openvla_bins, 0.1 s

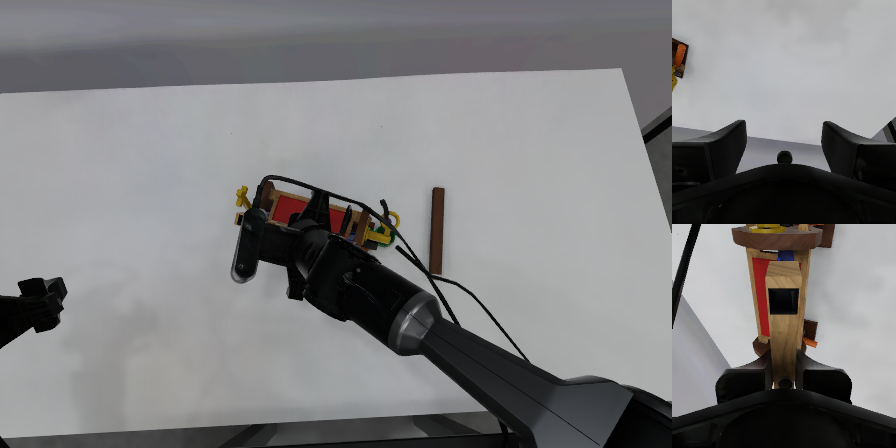R -56 14 627, -26 -16 95, -25 96 9, 17. L -350 81 491, -10 -19 98, -97 25 -5, 65. Camera 774, 0 -31 -95

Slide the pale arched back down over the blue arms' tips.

128 128 129 128 128 128 3 128 128 128 128 128 128 166
